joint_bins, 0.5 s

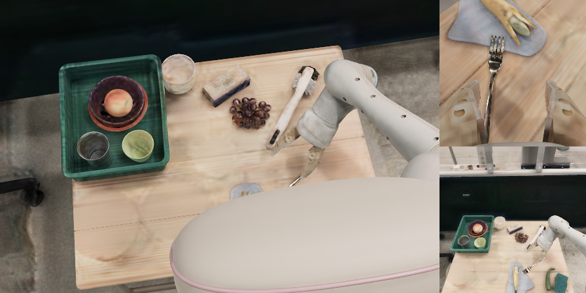R joints -23 65 46 58 -5 86 -117, 505 -161 70, -35 56 -75, 79 60 8, 90. Camera 54 110 1362, 38 -8 -92, -20 -98 0

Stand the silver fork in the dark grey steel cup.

130 134 109 126 143 130 126 156
